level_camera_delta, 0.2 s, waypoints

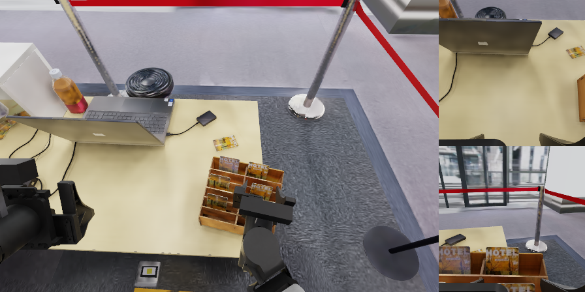R 107 508 219, 23 4 97, 97 -2 -23, 74. L -284 403 118, 0 67 74, 100 0 0, 74. Camera 644, 0 82 57, 100 0 0

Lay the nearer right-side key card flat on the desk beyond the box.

R502501500503501500500 L500500500
